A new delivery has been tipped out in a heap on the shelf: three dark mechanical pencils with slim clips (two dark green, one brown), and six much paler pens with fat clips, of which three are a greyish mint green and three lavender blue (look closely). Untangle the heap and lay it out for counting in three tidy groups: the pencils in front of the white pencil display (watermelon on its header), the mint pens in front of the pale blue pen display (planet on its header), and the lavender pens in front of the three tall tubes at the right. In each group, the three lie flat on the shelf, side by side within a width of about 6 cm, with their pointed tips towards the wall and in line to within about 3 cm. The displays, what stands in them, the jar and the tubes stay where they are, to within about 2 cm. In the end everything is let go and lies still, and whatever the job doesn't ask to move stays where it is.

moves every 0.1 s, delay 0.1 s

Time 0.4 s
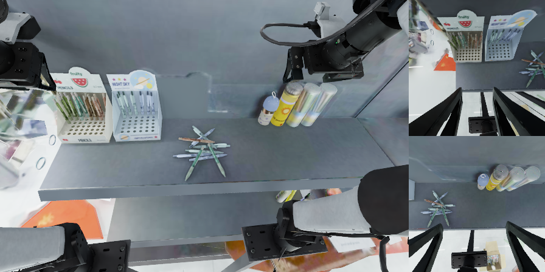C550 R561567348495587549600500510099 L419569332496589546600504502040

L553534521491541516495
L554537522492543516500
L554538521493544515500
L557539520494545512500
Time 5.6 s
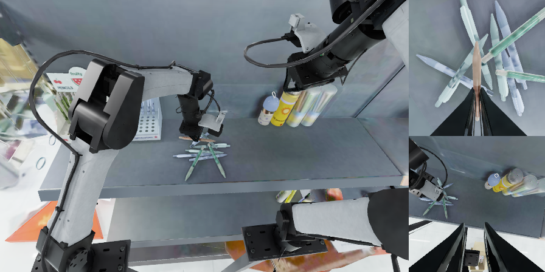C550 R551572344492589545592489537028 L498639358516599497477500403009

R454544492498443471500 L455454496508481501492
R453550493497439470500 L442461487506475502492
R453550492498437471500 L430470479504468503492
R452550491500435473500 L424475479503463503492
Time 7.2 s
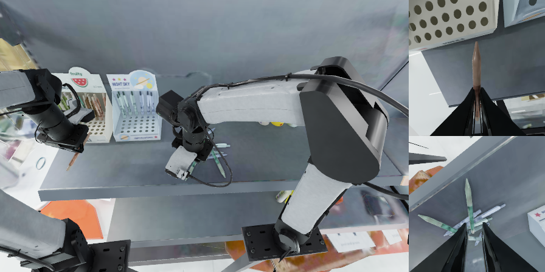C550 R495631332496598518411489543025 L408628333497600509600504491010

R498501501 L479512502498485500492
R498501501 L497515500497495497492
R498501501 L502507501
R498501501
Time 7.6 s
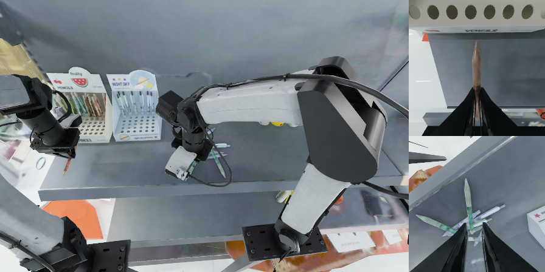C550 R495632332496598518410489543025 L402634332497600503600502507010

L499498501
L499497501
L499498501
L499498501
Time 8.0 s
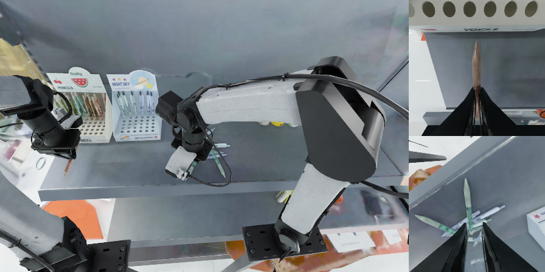C550 R494632333496598518410489542025 L402635332498600503600502507010

L499498500
L499498500
L499498500
L500498500
L500498500
L500498500
L499498500
R500504500499500499500 L500501499500500500492
R501508500498500498500 L500504499499500500492
R502518501496499497500 L500510498497500499492
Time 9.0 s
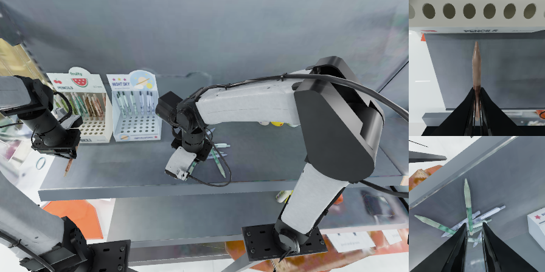C550 R495633332497598517410490542025 L402635332498600503600502508010

R504524502494499496500 L500516498495500498492
R505525501493499496500 L501520497494501498492
R506522500494500496500 L501522496493500498492
R503513500497501498500 L501517496494500498492
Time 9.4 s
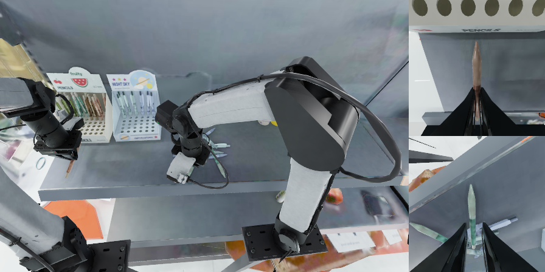C550 R496641332503599512409498540025 L402637332499600501600501507010

R501508499499501498500 L501514496495500498492
R501503500 L500511497496500499492
R502502501 L500510497496501499492
L500509497496501499492
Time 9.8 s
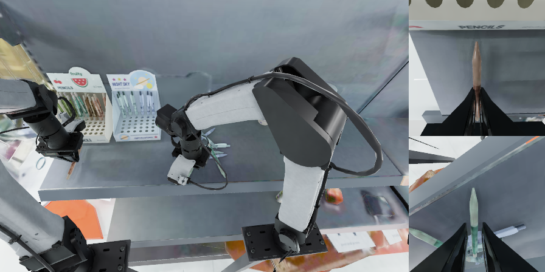C550 R496643332505599511408500540025 L403639332500600500600500508010

L500509497496501499492
L500508498497500499492
L500508498497500499492
L500506498
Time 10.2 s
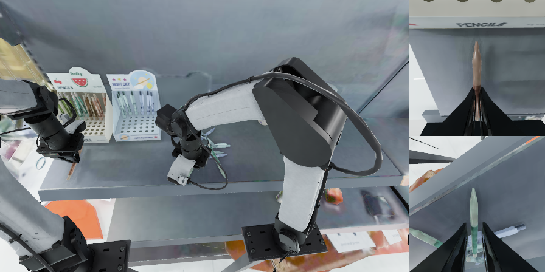C550 R496644332505599511408500540025 L403640332500600498600500508010

L500503499
L499500500
hold
hold
R500500500500501500475 L499500501500500500514
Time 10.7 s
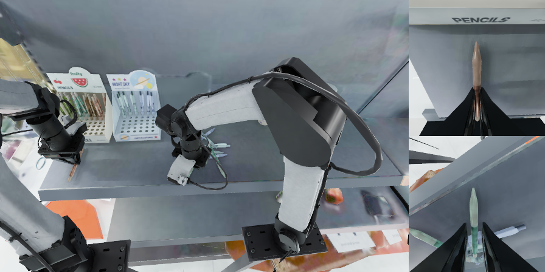C550 R496644332505599510409500540025 L403642331501600497600499508010

R500500500500500500475 L499500501500500500506
R500500500500500500492
R500500500500500500492
R500500500500500500492 L499498501
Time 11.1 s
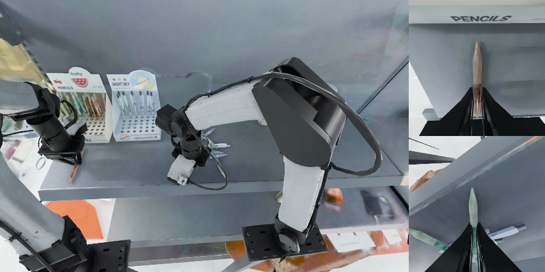C550 R496644332505599510409500541009 L403642331501600496600499508015

hold
L499499501
R498491501502500502491 L499489503503500502500
R497481501503500504492 L498480504506500503500
R496474501504500506491 L498471505509500504500
R495467501506500507492 L498462506511500505500
R487457503506506511492 L499458503512500506500
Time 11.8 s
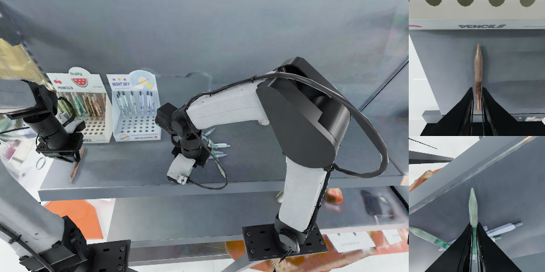C550 R495641332503599512409497541009 L402638332499600501600501508015

R479451504504512514492 L499457502512500506500
R473463506500529514492 L500471502508500504500
R470476505496544513492 L500485500504500502500
R470486503492560513492 L500494500
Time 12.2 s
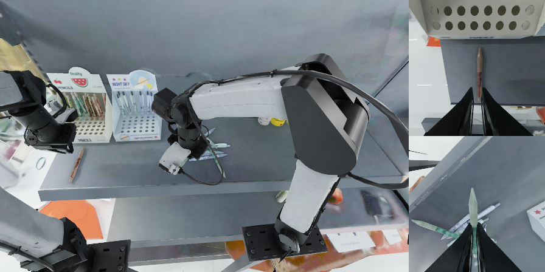C550 R491631335496599516418488556009 L402628333495599511600504508015

R468493503489570513492 L501495500
R467493504488577514492 L501495500
R465491505489580514492 L501495500
R465491505488582514492 L501495500
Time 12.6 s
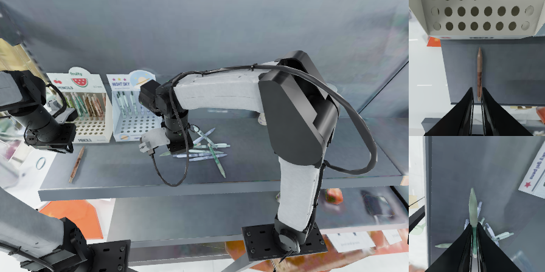C550 R482629338495599512472487595009 L402628333495599511600504508015

R465492504488582513492 L500495500
R467494504488579511492 L500495501
R468497503488575510492 L500495501
R474504502489560508492 L500496501
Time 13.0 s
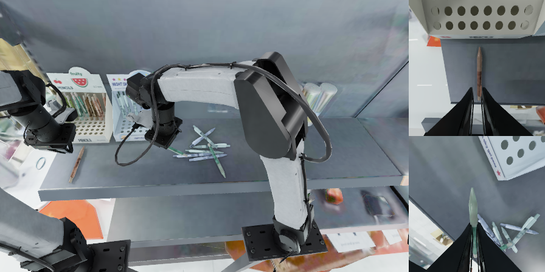C550 R472629341492599508549497587009 L402627333495599511600505508015

R480510500490547505492 L499498500
R492516497493529500492
R502520496496517496491
R503513496498508497492
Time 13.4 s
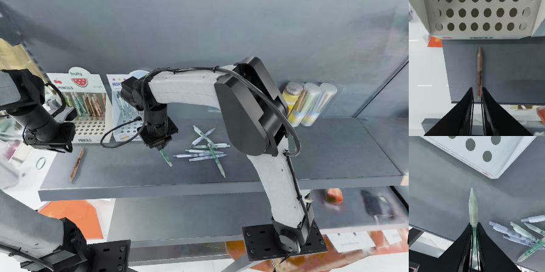C550 R468634342493600504583504556009 L402627333494599512600505508015

R503506496499504498492
R502503495
R502503495
R502503495
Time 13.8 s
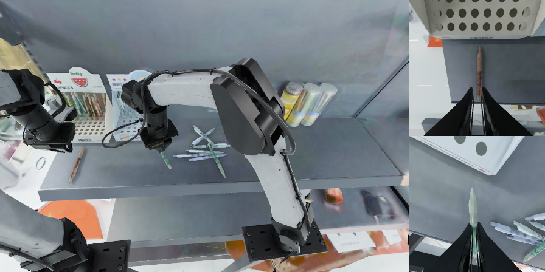C550 R469636342494600503586504552009 L402627333494599512600505508015

R502503496
R501502497
hold
hold
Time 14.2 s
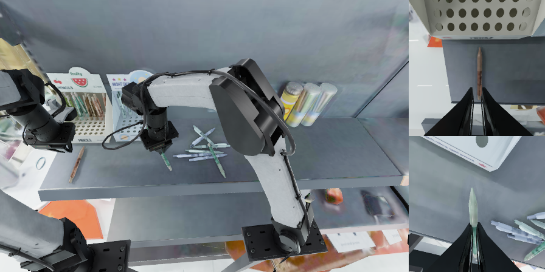C550 R469637341495600502586503552009 L402627333494599512600505508015

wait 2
R500502500500500499492
R500505500
R500511500499500498491
R500518499498500497491
R501521498497500496491
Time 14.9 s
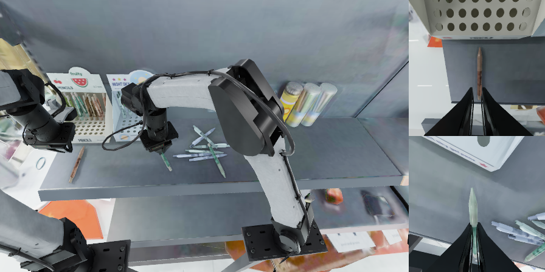C550 R469638341496600502586502552009 L402627333494599512600505508015

R501519499497500497492
R500512500
R499508501
R499505500
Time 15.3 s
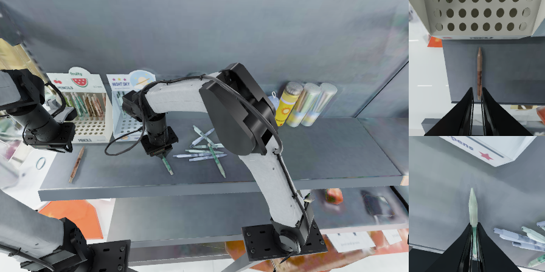C550 R469643340499600500586501552009 L402627333494599512600505508015

R500505500
R501505499
R501505499
R501505499
R501504499
R500503500
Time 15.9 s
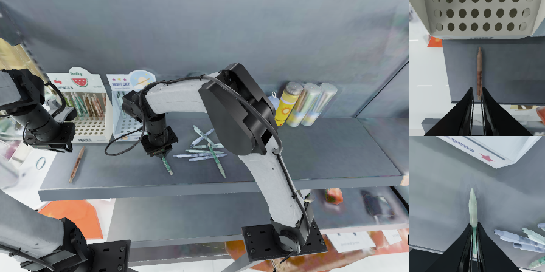C550 R469643340499600500586501552009 L402627333494599512600505508015

R500502500
hold
hold
hold
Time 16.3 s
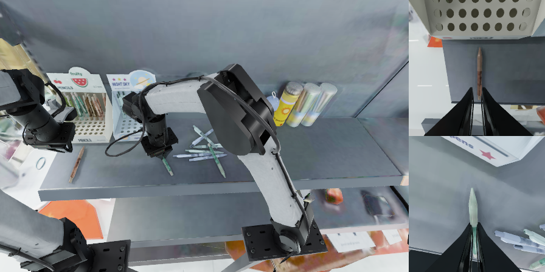C550 R470644340499600500586501552009 L402627333494599512600505508015

R500499500500500500514
R500499500500499500506
hold
hold
hold
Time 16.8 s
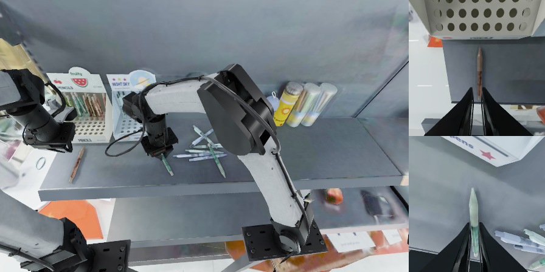C550 R470644340499600500586501552015 L402627333494599512600505508015

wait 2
R497488502502500502500
R495476504504500505500
R495469503504500506500
R496462503505500506500
R505453507507499508500 L508493501502498500512
R514449512508499509500 L516485501504495500512
R535453509508498507500 L536485502504491498507
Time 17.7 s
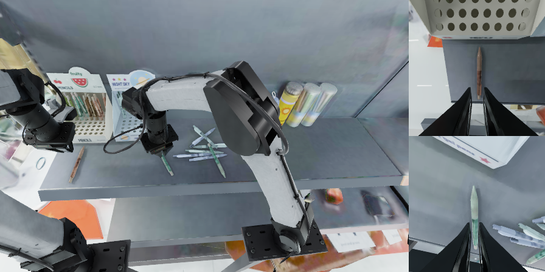C550 R470638340496600502585502553015 L403625333494599512600505509023

R553462507507499504500 L551489503503489495500
R567471504507499502500 L566497502501485492500
R573475504508498501500 L573502500500482491500
R578479504509499501500 L578506504499480490500
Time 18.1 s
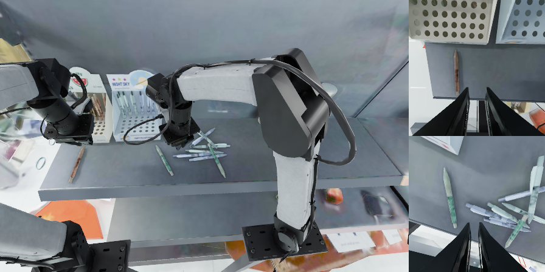C550 R488629341493600505585503552015 L421620336497598517599501514027

R580481504510500500500 L579510508498478490500
R580484503509502499500 L579512507497476489500
R580485503509503499500 L579513508497475489500
R577488502508504501500 L575514506497474490500
